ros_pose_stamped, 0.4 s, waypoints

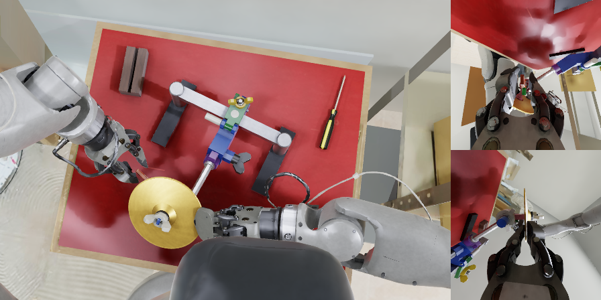R 222 79 210, -7 97 -23, -51 16 84, 4. L 309 209 152, -30 -49 -82, 81 -59 5, 17. Camera 179 26 1255, 16 2 -99, 13 -99 0
right_pose: {position: {x: 0.2216, y: 0.0785, z: 0.2098}, orientation: {x: -0.229, y: 0.750, z: 0.605, w: 0.138}}
right_gripper: {position: 0.0039}
left_pose: {position: {x: 0.3089, y: 0.2090, z: 0.1522}, orientation: {x: 0.853, y: 0.426, z: -0.256, w: 0.159}}
left_gripper: {position: 0.0172}

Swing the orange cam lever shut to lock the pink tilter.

right_pose: {position: {x: 0.2212, y: 0.0769, z: 0.2096}, orientation: {x: -0.229, y: 0.750, z: 0.606, w: 0.137}}
right_gripper: {position: 0.0000}
left_pose: {position: {x: 0.3248, y: 0.1907, z: 0.1535}, orientation: {x: 0.912, y: 0.288, z: -0.267, w: 0.116}}
left_gripper: {position: 0.0165}
